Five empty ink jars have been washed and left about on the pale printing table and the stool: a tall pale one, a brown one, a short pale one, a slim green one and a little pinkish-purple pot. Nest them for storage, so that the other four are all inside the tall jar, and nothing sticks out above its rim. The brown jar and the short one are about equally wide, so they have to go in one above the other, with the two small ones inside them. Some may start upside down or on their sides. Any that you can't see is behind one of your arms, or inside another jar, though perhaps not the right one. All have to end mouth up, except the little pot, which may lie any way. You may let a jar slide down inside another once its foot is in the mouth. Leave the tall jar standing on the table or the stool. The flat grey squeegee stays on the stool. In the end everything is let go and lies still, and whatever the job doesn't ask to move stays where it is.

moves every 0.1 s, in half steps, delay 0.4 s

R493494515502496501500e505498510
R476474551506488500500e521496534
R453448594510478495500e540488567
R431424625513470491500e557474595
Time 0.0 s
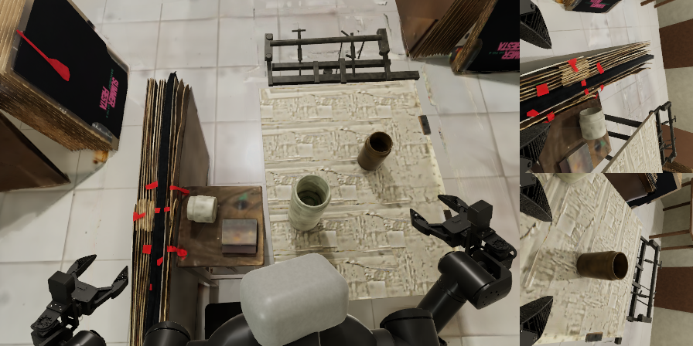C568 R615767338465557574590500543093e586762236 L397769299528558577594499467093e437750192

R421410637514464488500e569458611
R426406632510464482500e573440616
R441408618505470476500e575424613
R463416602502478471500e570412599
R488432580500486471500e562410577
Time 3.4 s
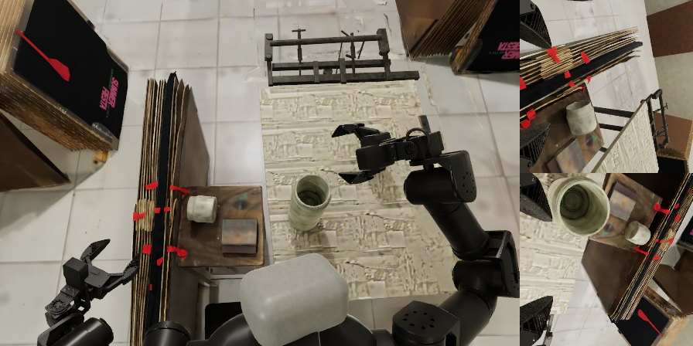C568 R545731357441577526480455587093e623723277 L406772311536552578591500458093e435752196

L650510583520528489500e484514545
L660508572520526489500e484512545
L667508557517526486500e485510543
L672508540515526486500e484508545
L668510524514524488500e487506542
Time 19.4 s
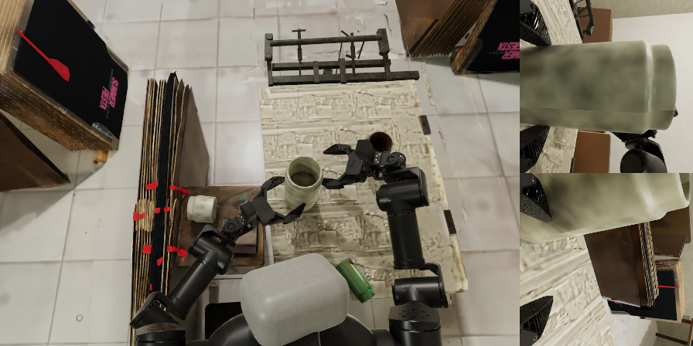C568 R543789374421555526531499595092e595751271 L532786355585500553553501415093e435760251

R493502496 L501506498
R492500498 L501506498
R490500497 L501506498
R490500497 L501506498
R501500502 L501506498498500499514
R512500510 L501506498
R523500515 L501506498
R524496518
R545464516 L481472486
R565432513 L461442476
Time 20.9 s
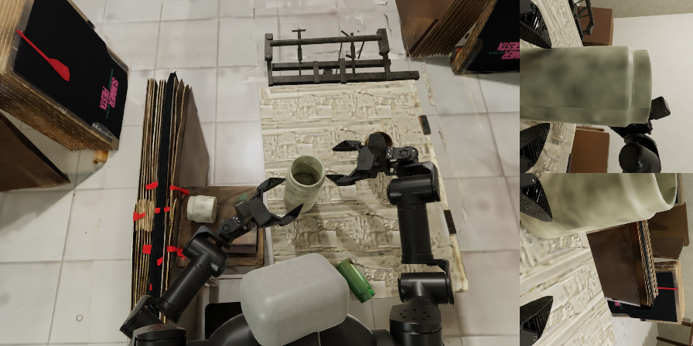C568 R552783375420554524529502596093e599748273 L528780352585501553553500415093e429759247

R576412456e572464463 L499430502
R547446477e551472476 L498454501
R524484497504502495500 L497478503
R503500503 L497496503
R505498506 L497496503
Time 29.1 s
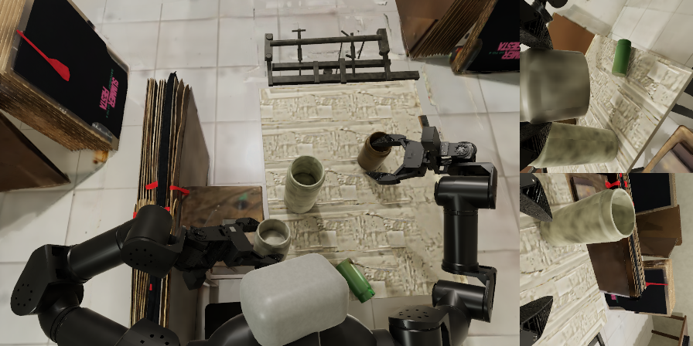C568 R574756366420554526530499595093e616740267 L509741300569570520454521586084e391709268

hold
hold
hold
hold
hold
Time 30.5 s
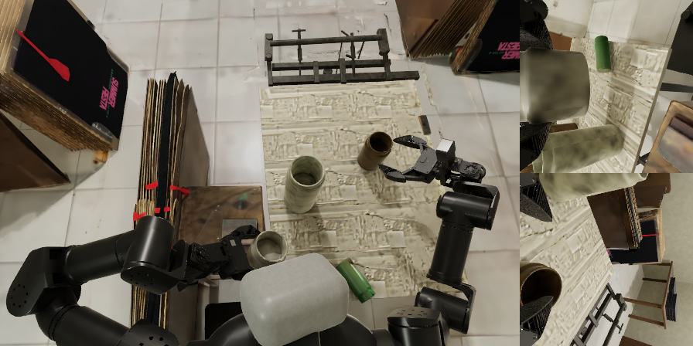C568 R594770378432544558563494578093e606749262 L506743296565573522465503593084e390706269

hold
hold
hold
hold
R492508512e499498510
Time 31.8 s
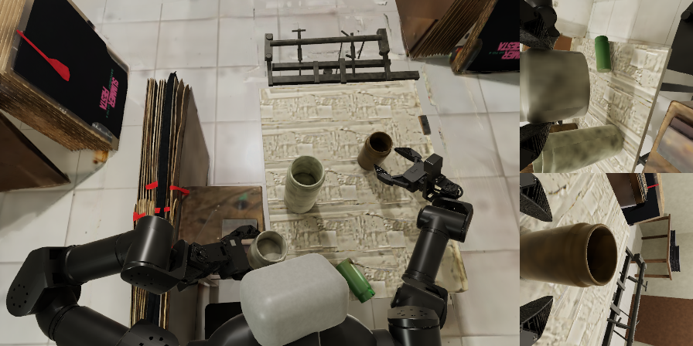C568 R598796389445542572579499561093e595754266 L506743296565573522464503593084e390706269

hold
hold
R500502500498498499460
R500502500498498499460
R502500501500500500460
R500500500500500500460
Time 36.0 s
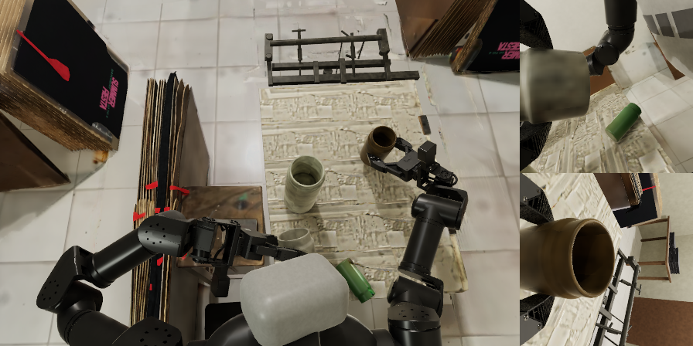C568 R594789393444542571579500562079e593753270 L526741296588547497460579547084e396723266

R485442523518488482490e512492508
R465382540535478467490e521484513
R432334544549466454490e532476518
R390304531561454445490e541468523
R346300499566444441490e545462524
R307320454569436437490e546460522
R286358406569428439490e549456519
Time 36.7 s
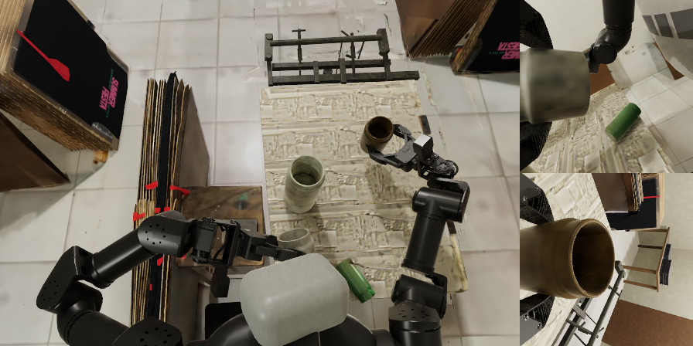C568 R587772399442539571569476569079e596751271 L526742296588547497460579547084e396723266

R284408359563424444490e548454515
R304458326555422450490e547454510
R335500306547424456490e542458506
R378528308536432463490e537462503
R418540329526444470490e532468499
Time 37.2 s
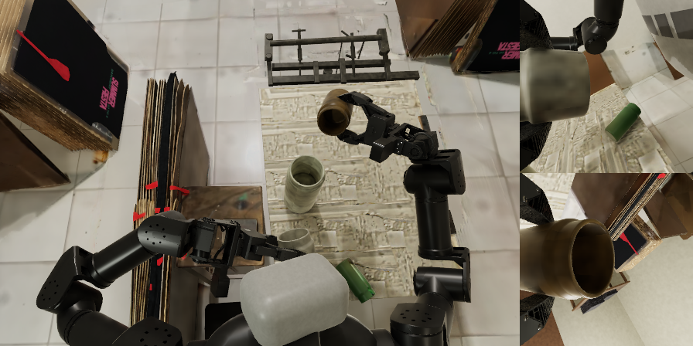C568 R542727387423534554500415552079e607741276 L526742296588547497460579547084e396723266

R452538368517458480490e523474499
R478524422510474488490e515484500
R495510475504492495490e506494500
hold
R503502505
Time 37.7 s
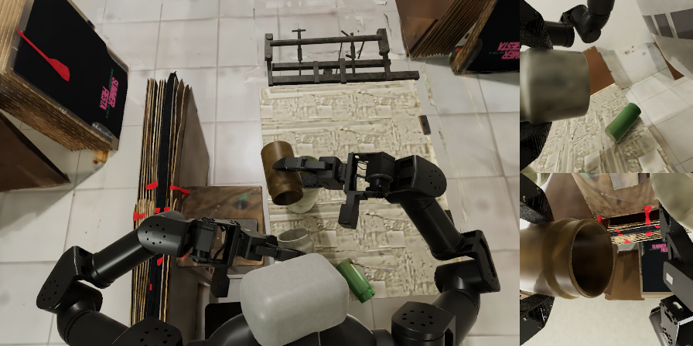C568 R508729340414548517451413504079e616732278 L526742296588547497460579547084e396723266

R503502505
R503502505
R501500504
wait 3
R507496492511500503490
R512494481523500507490
R511496478519500506490
R510496482517500505490
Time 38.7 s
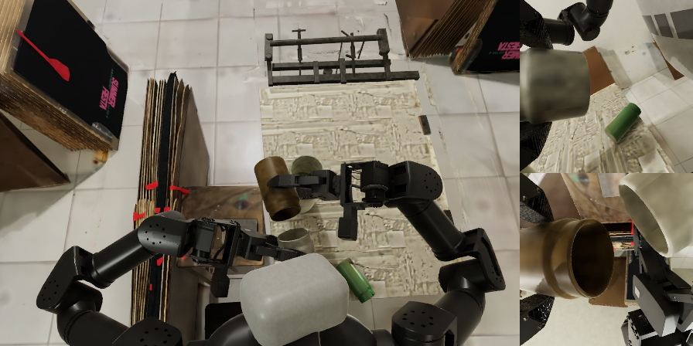C568 R506731333415551512448415497079e618730277 L526742296588547497460579547084e396723266

R508492481521500506490
R508494480522498504490
R508490480522498504490
R507486485525500508490
R503484484525500508490
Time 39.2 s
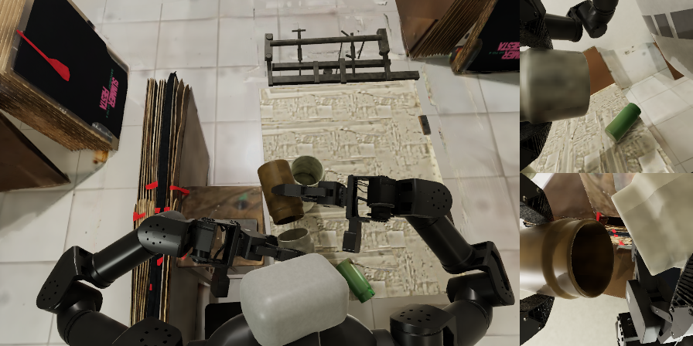C568 R508729330412544521453414483079e622732269 L526742296588547497460579547084e396723266

R502486486521500506490
R502484486521500506490
R502486488521500506490
R500488487519500508490
R502488488517500507490
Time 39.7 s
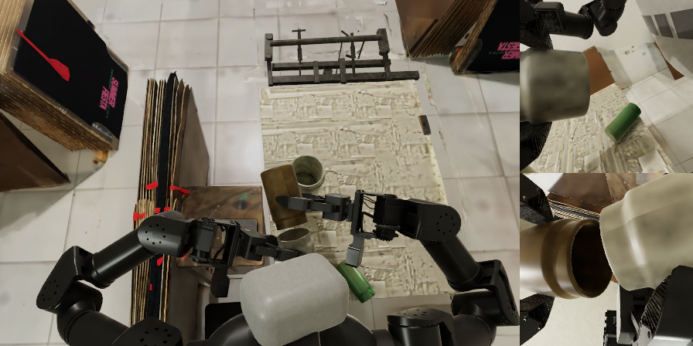C568 R510726327410533529458417463079e624735260 L526741296588547497460579547084e396723266

R502488488515500505490
R501488490515500505490
R501490490513500506490
R502492492511500505490
R500496494506500502490
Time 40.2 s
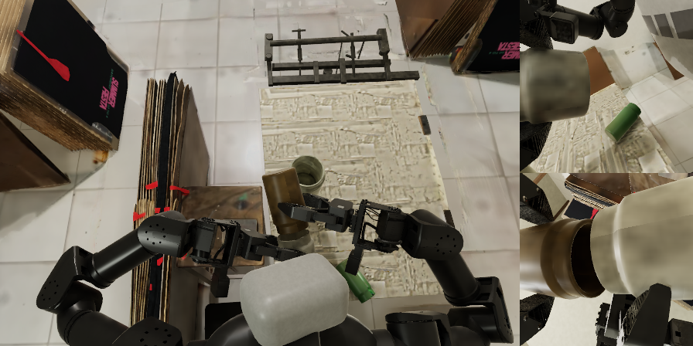C568 R510723324409523534462423449079e622740252 L526741296588547497460579547084e396723266

hold
hold
hold
hold
R502496507499502502490e498502499
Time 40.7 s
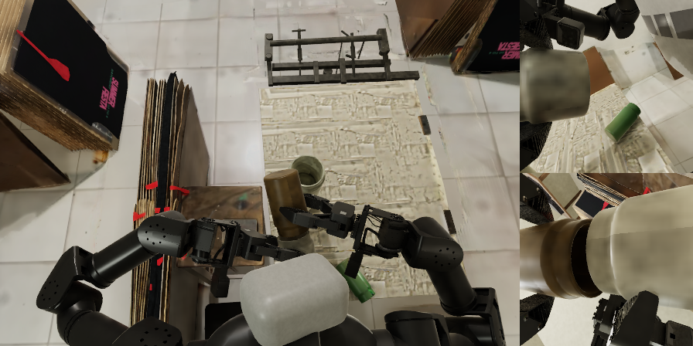C568 R511722323408517535464427442079e620743247 L526742296588547497460579547084e396723266

R508484528496508507490e498502508
R520472558488516513490e497500516
R532462587480522517490e498496529
R546458610473528519490e497494539
R561460629468532524490e497490543
R575470640459534525490e498488548
R586486643451534525490e496484553
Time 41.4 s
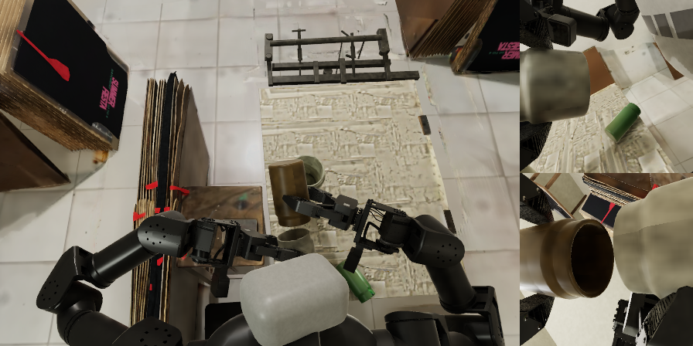C568 R514717331410513542465421450079e619743249 L526742296588547497460579547084e396723266

R591500641444534527490e498480556
R595518629436532526490e498476556
R590534609431526527490e498472556
R582540588429522528490e498468554
R569546563427516528490e497466551
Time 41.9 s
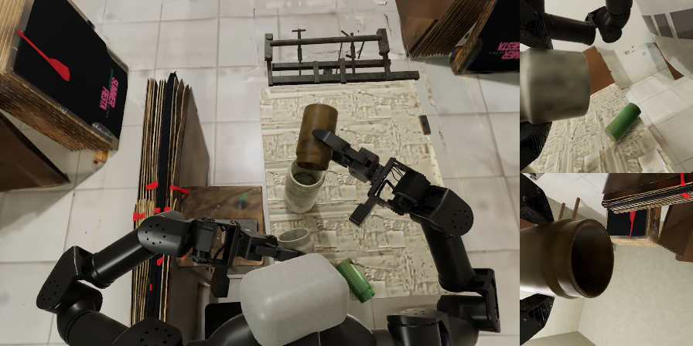C568 R532710365424515563477403495079e618741261 L526742296588547497460579547084e396723266

R552542537429508528490e498466549
R537534515433502528490e497464545
R526520497437498527490e499464539
R515506486444496527490e498466535
R510496482453494523490e500470529
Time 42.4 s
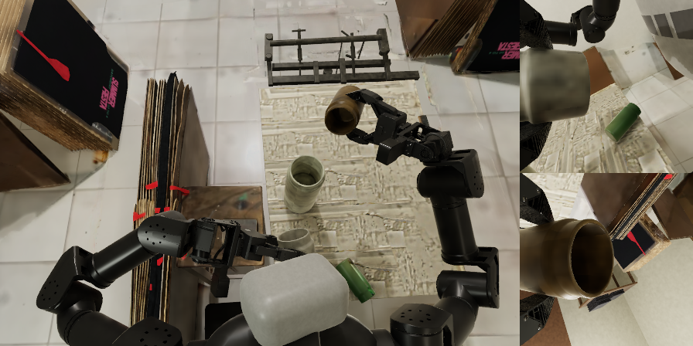C568 R553721387429539559506421561079e617734274 L526742296588547497460579547084e396723266

R506490481463494520490e499474523
R505488485474496515490e500482515
R503490490487496509490e502488509
R503494497e501494504
R504498501
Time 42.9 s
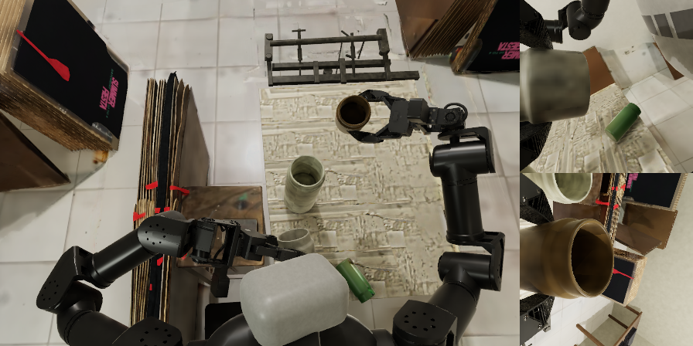C568 R557726384417545532518466592079e617726283 L526742296588547497460579547084e396723266

hold
hold
hold
hold
hold
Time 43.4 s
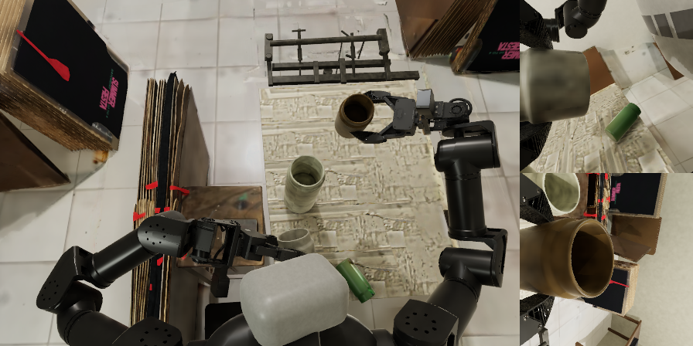C568 R557724383414543526517476596079e617724284 L526742296588547497460579547084e396723266

hold
L503500505e501500502
L507498519503498497490e504500507
L512494537508498494490e507500512
L517492553513498491490e511500518
L521486567518496489490e516500524
L524484578522496488490e517498528
L524480585527500487490e521496534
L525478589529502488490e524492539
L525476589531502488490e527490542
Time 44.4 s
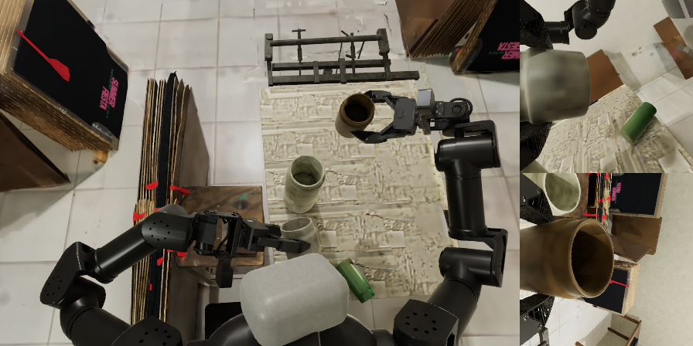C568 R557724383414543526517476596079e617724284 L529740304591542502463577552084e398723269

L524476585535506490490e529488542
L524478580538510493490e530484545
L521480575539512497490e532480545
L520484565537516501490e534476546
L516490557536520505490e535474544
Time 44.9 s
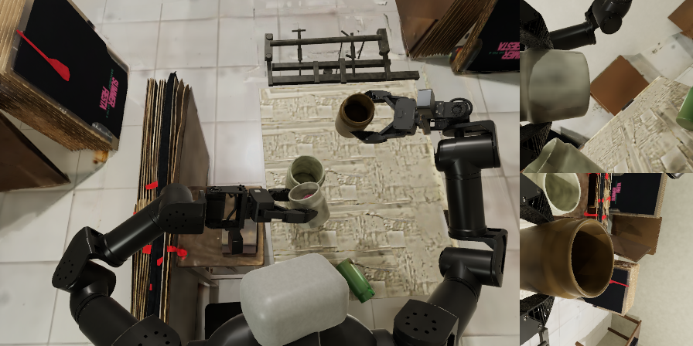C568 R557724383414543526517476596079e617724284 L535734326595529510473564572084e403722278

L512496550538522507490e533472541
L508500544536522511490e533470537
L504508537531522516490e531470535
L498510533528520517490e531470530
L493514529526520518490e527470527
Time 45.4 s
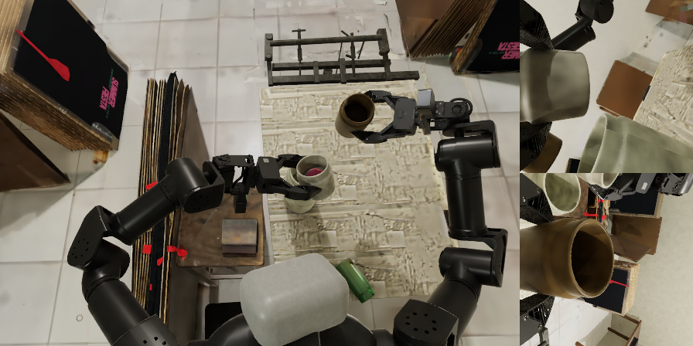C568 R557724383414543526517476596079e617724284 L539731343597525504487535593084e411717288

L490516526521518519490e525472522
L489514524519514518490e521476519
L488510519514512515490e517480513
L492508514509510511490e514484510
L495506511506504506490e506490506
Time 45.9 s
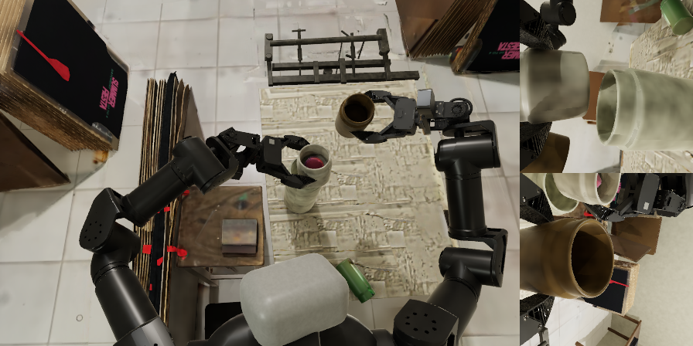C568 R557724383414543526517476596079e617724284 L539734350592540493504509600084e419710296

L498502506e501496502
L499500504
L499498504
hold
hold
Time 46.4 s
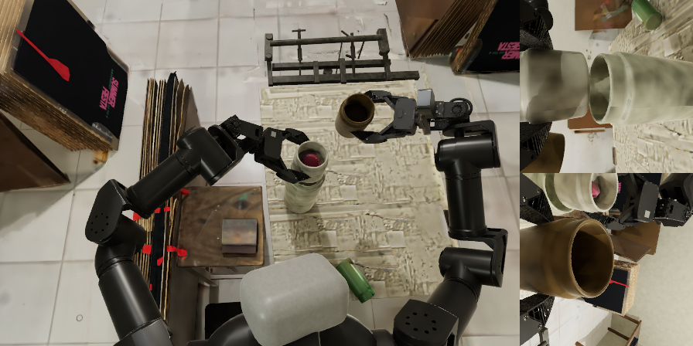C568 R557724383414543526517476596079e617724284 L536736353586549489513500599084e423706299

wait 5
L500504500
L500506500
L500508500
L501510498
L501512498
L501512498
L501510498
L500510500
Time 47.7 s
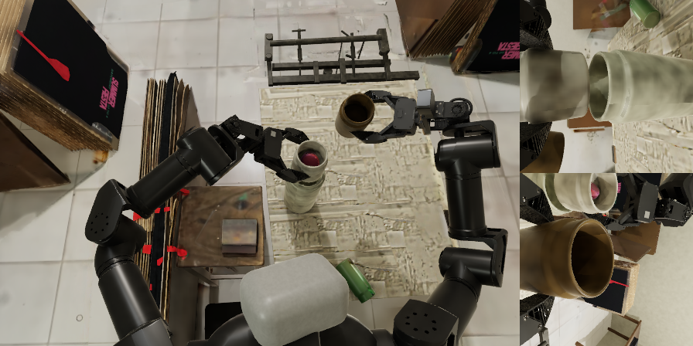C568 R557724383414543526517476595079e617724284 L536737354586550490512499599083e422706299

L500510500
L501512498
L501512498
L501510498
L501510498
